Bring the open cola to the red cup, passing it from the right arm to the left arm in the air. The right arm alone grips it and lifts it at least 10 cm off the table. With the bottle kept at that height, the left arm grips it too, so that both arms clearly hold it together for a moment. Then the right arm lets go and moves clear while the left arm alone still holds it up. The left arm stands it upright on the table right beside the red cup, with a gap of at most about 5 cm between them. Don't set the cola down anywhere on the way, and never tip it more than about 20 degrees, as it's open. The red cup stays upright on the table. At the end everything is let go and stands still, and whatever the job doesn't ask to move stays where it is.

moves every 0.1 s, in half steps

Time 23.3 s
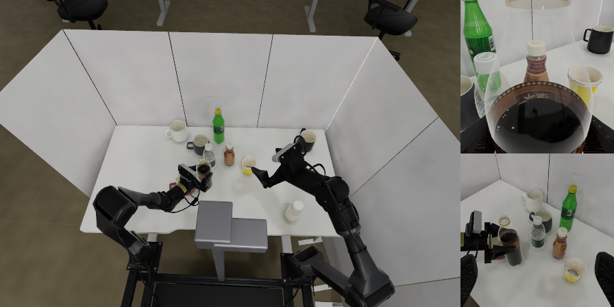C556 R530659346442547567576501565099 L479730377559527576579501439062

L493538492494498504490
L493532492494500504490
L493528490494500504490
L495524490494500502490
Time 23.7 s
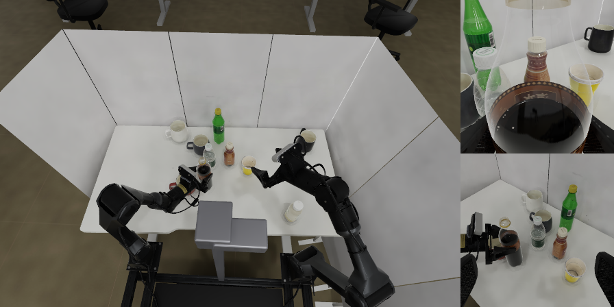C556 R530659346442547567576501565099 L479731377559527576579500439062

L493524490494500504490
L493524490494500504490
L493524490494500504490
L495520492
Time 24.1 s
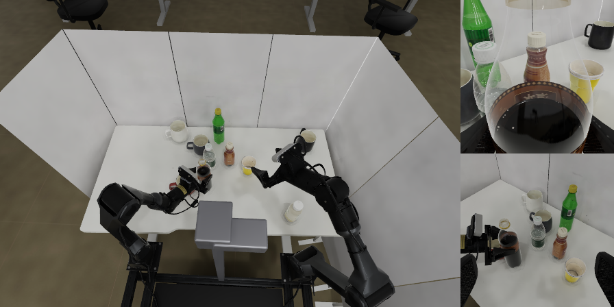C556 R530659346442547567576501565099 L479733376558529576579500439062

L498512496
L500504498
hold
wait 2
L500510500
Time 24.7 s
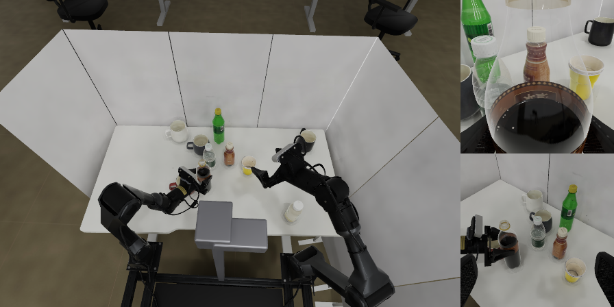C556 R530659346442547567576501565099 L478734376558530576579500439062

L500518500
L500522500
L500520500
L500514500
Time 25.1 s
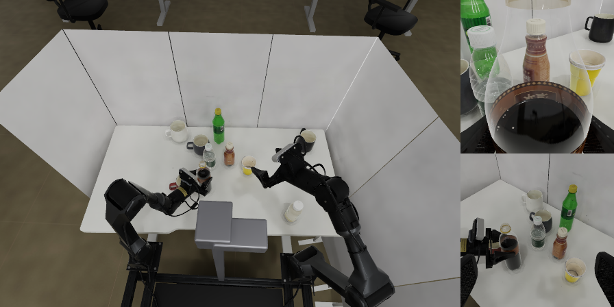C556 R530659346442547567576501565099 L478737376558530576579500439062

L500508500
hold
L498504500
L498504500500500500539
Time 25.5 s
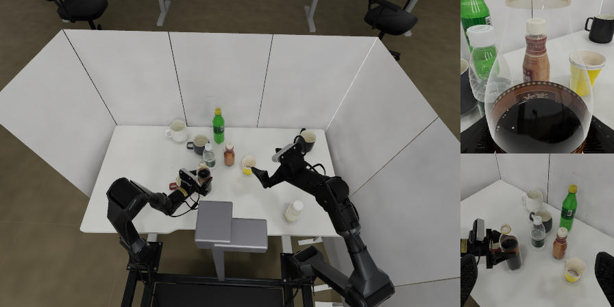C556 R530659346442547567576501565099 L479737376558529576579500439064

L498504500500500500539
L498506498498500502533
L496518496494500504513
L496520496492500507500
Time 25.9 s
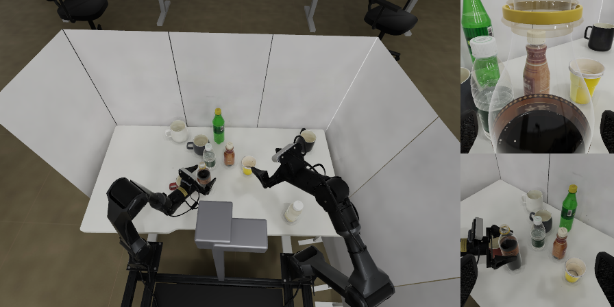C556 R530659346442547567576501565099 L479735376559525577579500439099

L496518496492500505500
L498516496494500504500
L498510498
L489492487496500502500
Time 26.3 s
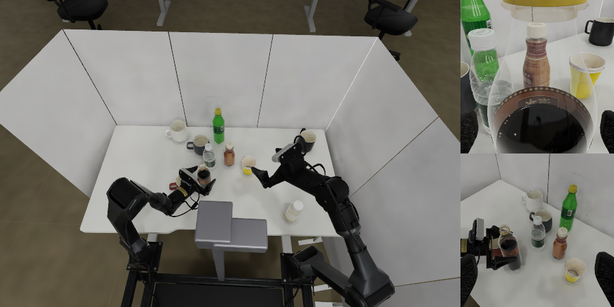C556 R530659346442547567576501565099 L479737376558528576579500439099

L478478473494500504500
L465460454492500507500
L456446443490500507500
L454444439490500507500
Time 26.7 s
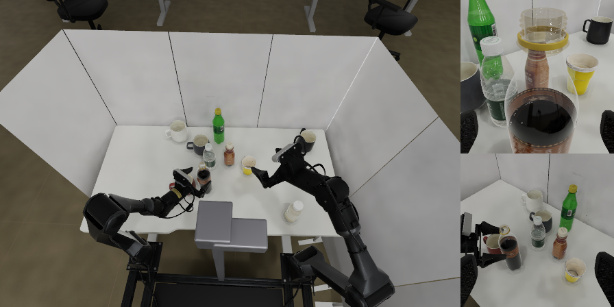C556 R530659346442547567576501565099 L473729369558532575579500439099

L456446441488500507500
L458450445489502509500
L462452445489502509500
L462450449490502507500
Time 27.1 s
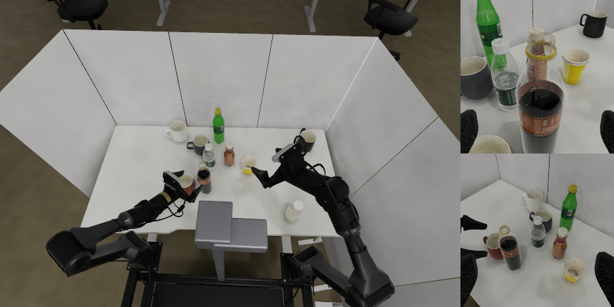C556 R530659346442547567576501565099 L466720360556539573579500439099

L465442452492500507500
L471448460494502504500
L478454466494502504500
L488470479
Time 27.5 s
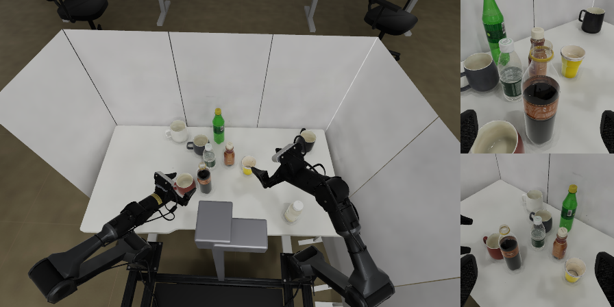C556 R530659346442547567576501565099 L461713354555543572579500439099

L497482488
L502488496
L504488498
L504488500
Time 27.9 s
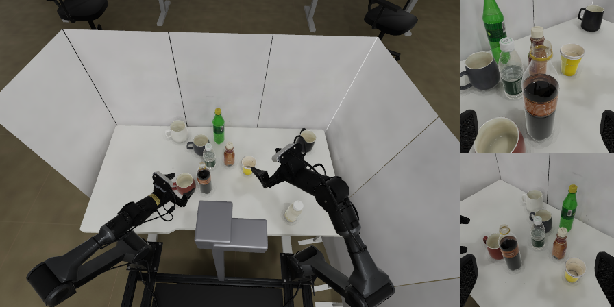C556 R530659346442547567576501565099 L460712353555544571579501439099

L504488500
L504490500
L502494500
L502496500
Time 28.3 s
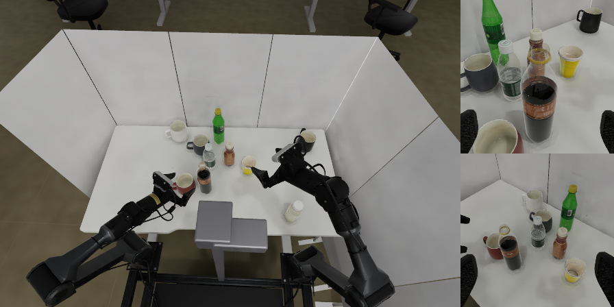C556 R530659346442547567576501565099 L461712353555543571579500438099

hold
hold
hold
hold
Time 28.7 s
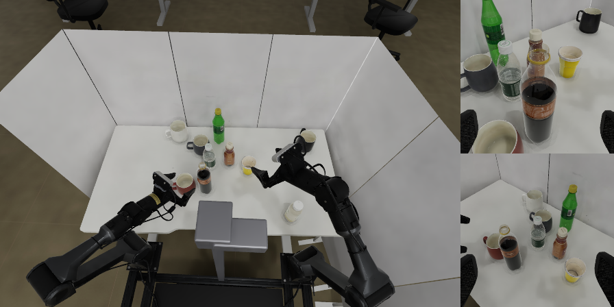C556 R530659346442547567576501565099 L461711353556543571579500438099

hold
hold
hold
hold
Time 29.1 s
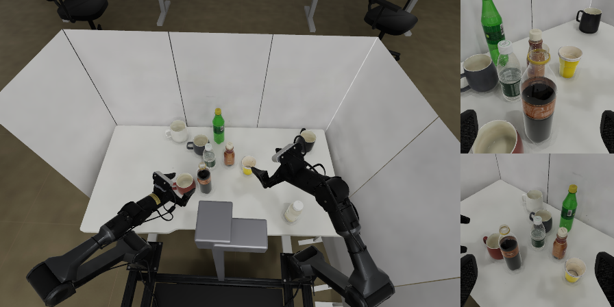C556 R530659346442547567576501565099 L461711353556543571579500438099

hold
hold
hold
hold
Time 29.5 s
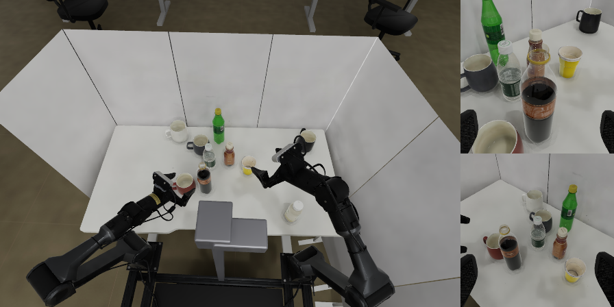C556 R530659346442547567576501565099 L461711353556543571579500438099

done
